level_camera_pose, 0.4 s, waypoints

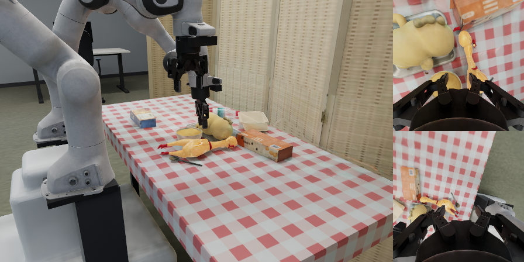R -25 197 908, 0 100 0, -75 0 -67, 80. L 24 400 1143, 8 99 -10, 23 -12 -97, 55. Camera 501, 0 35 94, 100 1 0
R494549477500600500425500433080 L506600536508599490523488403055

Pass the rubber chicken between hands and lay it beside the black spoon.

L515598529506599488538486409055
